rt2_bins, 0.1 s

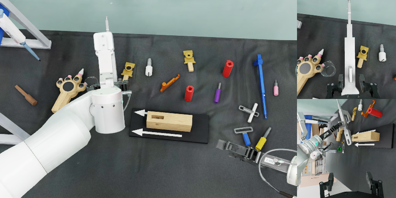R 417 -112 181, 38 82 -43, 9 -49 -87, 70. L 610 180 90, 65 12 -75, 18 -98 0, 36. Camera 141 45 955, 45 4 -89, 8 -100 0

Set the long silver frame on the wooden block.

0 128 128 128 128 128 128 0 125 127 127 129 126 127 126
